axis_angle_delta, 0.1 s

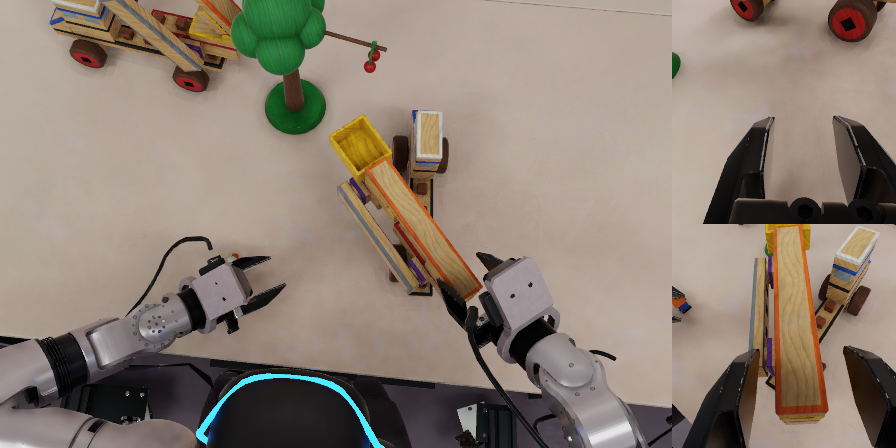R 233 -159 191, 68 53 -51, 60 -80 -2, 48. L 235 67 76, 53 -72 -46, -84 -51 -17, 35. Camera 75 -31 917, 27 2 -96, 9 -100 0

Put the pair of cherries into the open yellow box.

right position: 0.0 0.0 0.0; gripper: 4.9
left position: -0.7 0.0 0.2; rotation: -0.42 -0.23 0.88 10.8; gripper: 3.5
